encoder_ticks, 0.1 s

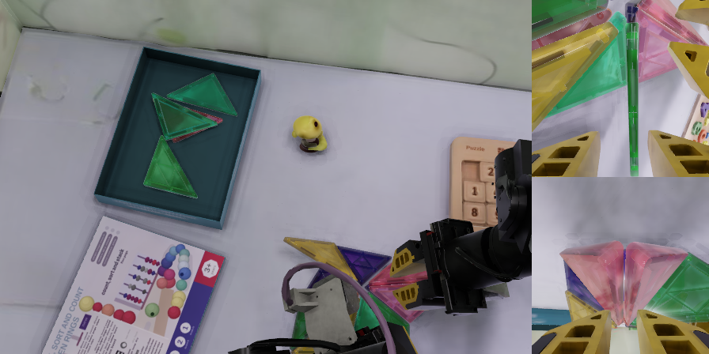R joints -2 95 52 -56 -35 73, 232 -140 53, -12 58 -81, -98 -21 -1, 16. L joints -71 94 42 2 -11 -97, 153 -126 46, 39 -54 -75, 35 -67 66, 31. Camera 56 -2 817, 35 4 -94, 11 -99 0
2030,3132,2641,1408,1647,2880,16,1236,3114,2521,2071,1918,942,31

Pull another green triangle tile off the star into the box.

2030,3132,2641,1408,1647,2880,17,1241,3139,2539,2091,1920,943,30
